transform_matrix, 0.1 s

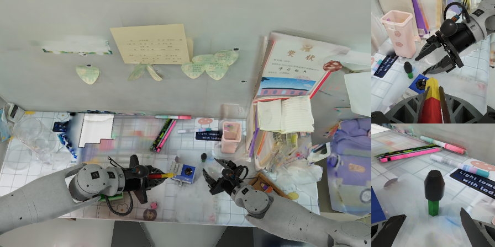R 424 -101 44, 67 58 -47, 65 -76 0, 63. L 332 54 215, 27 -75 -61, -95 -33 -2, 14. Camera 66 -32 1227, 41 2 -91, 4 -100 -1
right matrix: 0.354 0.655 0.668 0.424 0.312 -0.756 0.576 -0.101 0.882 0.004 -0.472 0.044; gripper: 0.063
left matrix: 0.185 -0.945 0.269 0.332 -0.582 -0.326 -0.745 0.054 0.792 -0.019 -0.610 0.215; gripper: 0.014

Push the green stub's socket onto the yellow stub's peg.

right matrix: 0.361 0.648 0.671 0.427 0.304 -0.762 0.572 -0.099 0.882 -0.003 -0.472 0.041; gripper: 0.064
left matrix: 0.192 -0.942 0.274 0.329 -0.561 -0.335 -0.757 0.057 0.805 -0.008 -0.593 0.215; gripper: 0.000
